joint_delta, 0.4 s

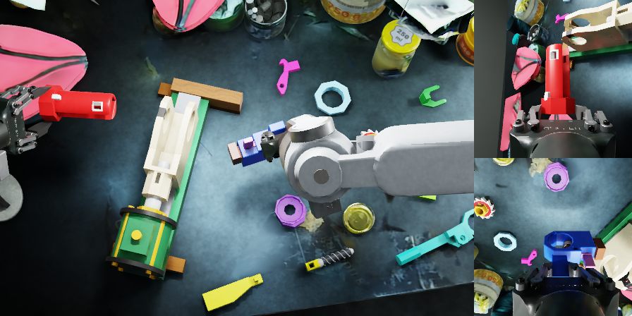R joints 19 44 -73 122 -46 10 -70, 460 -124 193, 49 5 -87, -10 100 0, 26. L joints -11 -18 67 -94 -8 -7 30, 590 240 215, 52 -52 -67, -70 19 -69, 56. Camera 91 33 1278, 30 -7 -95, -23 -97 0

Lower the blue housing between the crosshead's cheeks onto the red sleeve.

R559548521409459733677474 L500500500500500500500459
